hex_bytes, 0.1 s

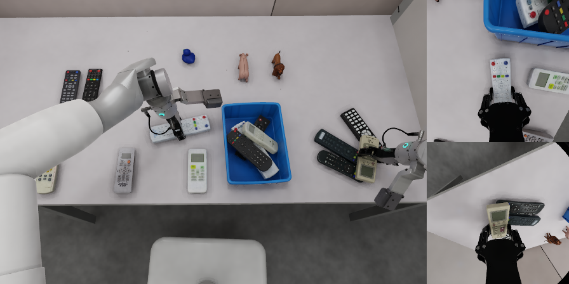R 481 807 275, -4 96 29, -95 -13 28, 50. L -71 830 367, 17 98 6, 26 1 -97, 49. Camera 849, 3 93 36, 100 -3 0

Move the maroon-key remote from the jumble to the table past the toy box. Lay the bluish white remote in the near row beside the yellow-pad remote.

7F88067A7800800800E268148087A1800800800E72
